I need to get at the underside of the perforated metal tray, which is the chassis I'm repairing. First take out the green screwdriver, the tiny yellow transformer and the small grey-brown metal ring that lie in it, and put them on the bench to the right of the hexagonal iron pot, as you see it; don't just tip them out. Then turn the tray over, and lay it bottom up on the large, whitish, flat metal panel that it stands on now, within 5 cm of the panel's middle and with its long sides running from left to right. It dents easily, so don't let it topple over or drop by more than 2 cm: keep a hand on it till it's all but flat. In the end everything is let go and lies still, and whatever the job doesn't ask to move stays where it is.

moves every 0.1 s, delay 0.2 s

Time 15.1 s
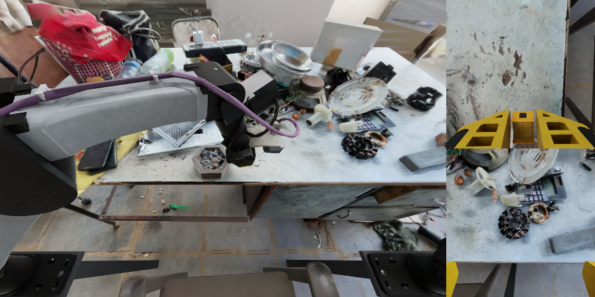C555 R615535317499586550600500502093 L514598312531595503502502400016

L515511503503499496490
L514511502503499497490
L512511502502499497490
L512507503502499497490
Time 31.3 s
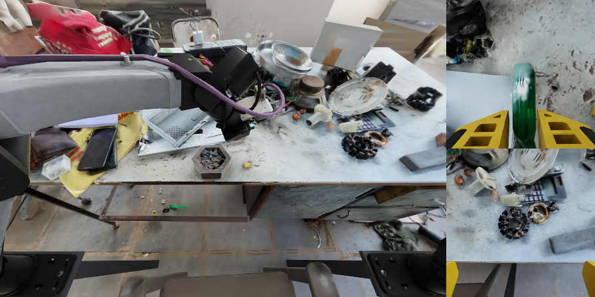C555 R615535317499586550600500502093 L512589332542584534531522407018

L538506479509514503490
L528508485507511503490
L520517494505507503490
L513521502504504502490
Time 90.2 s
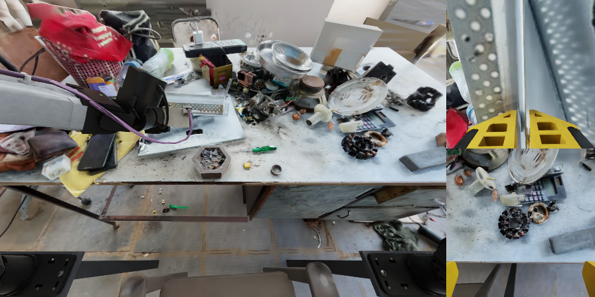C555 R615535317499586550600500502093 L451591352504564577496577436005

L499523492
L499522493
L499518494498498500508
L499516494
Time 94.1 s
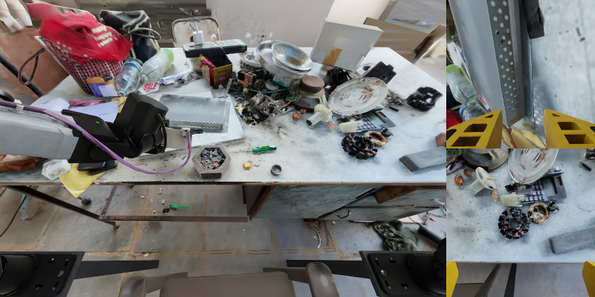C555 R615535317499586550600500502093 L451596339505565576491576436029

L498473506506495496500
L499473506506495496500
L499473506506495496500
L499473506506495495500
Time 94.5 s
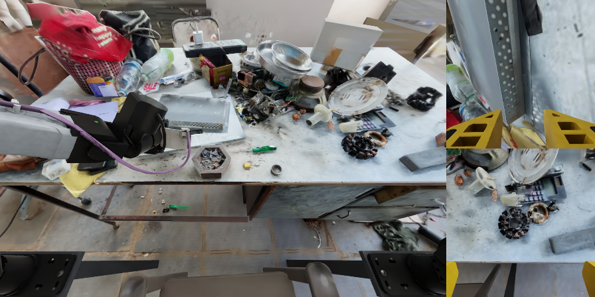C555 R615535317499586550600500502093 L451596338504565576491576435029

L499472507506495495500
L500472507506495495500
L500472507507495495500
L500472507507495495500
L500472507507495495500
L500472507507496495500
L500500500500500500500
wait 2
L500498501
L500497501
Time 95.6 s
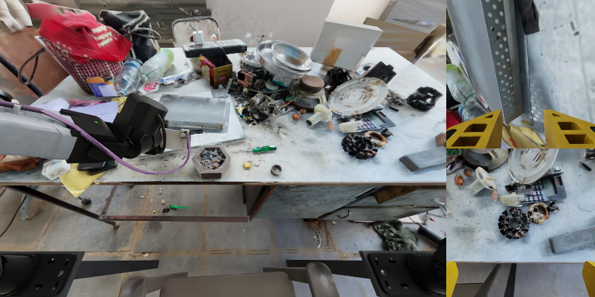C555 R615535317499586550600500502093 L451596338504566575490575435029

L500498501
L500499500
L500500500500500500500
hold
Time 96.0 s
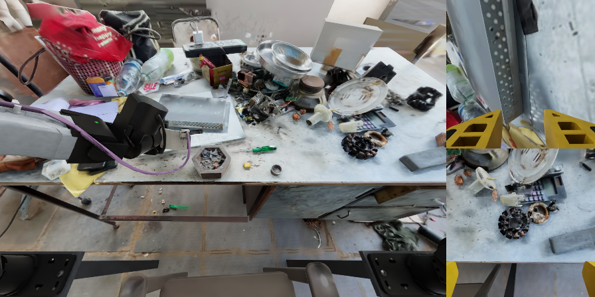C555 R615535317499586550600500502093 L451596338504566575490575435029

hold
hold
hold
hold
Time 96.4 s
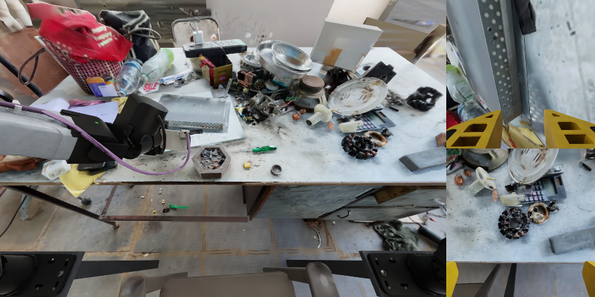C555 R615535317499586550600500502093 L451597338504566575490575435029

hold
hold
hold
hold
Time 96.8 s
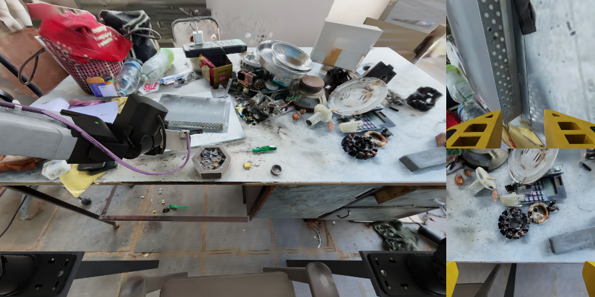C555 R615535317499586550600500502093 L451597338504566575490575435029

done
